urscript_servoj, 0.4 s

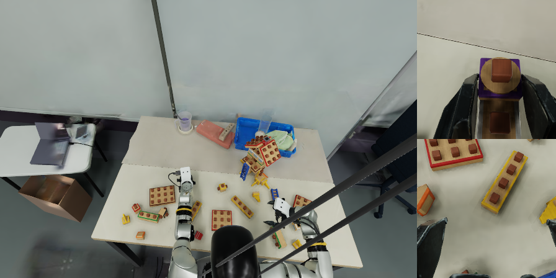R joints -6 -65 -9 -4 23 17 79, 262 -204 116, 29 67 -68, 94 -32 9, 82. L joints -51 9 11 44 -9 33 9, 482 182 44, 85 15 -51, 18 -98 1, 31. Camera -103 78 1016, 66 -1 -75, 2 -100 3
servoj([-0.1018, -1.1292, -0.1569, -0.0686, 0.3963, 0.3052, 1.3703]) # right
rq_move(0) # right
servoj([-0.8970, 0.1560, 0.1875, 0.7650, -0.1642, 0.5756, 0.1637]) # left
rq_move(159) # left

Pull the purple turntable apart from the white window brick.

servoj([-0.8958, 0.1595, 0.1890, 0.7668, -0.1654, 0.5751, 0.1579]) # left
rq_move(255) # left
